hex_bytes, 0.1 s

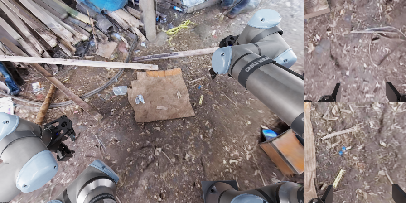R 348 594 411, 0 100 0, 99 0 13, 88. L -353 625 80, 0 100 0, 60 0 -80, 69. Camera 748, 0 91 42, 100 0 0

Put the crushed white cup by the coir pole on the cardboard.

80080080080080080000A6C87AA80B7F87F87761CC
